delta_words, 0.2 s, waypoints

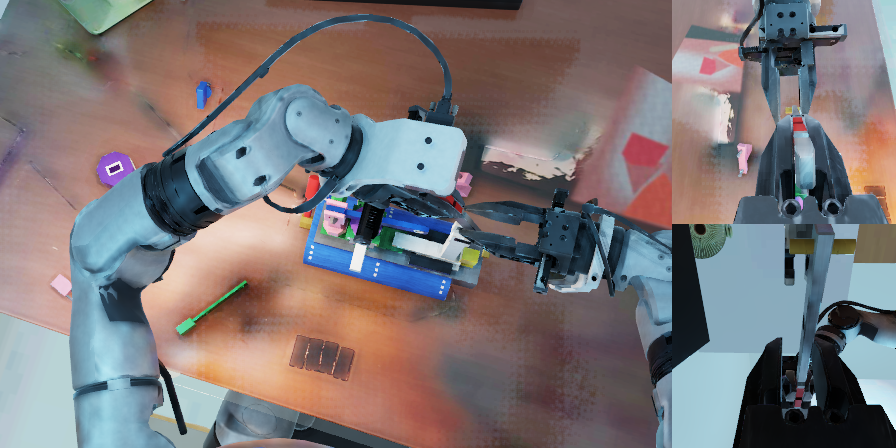R 129 758 178, -95 17 27, -27 0 -96, 19. L 101 707 180, 79 57 -22, -27 0 -96, 6. Camera 961, 0 97 23, 100 0 0

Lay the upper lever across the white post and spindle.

R down 1 near 1 tipaway 0 open 1 L up 2 away 3 tipaway 1 ccw 1 close 6
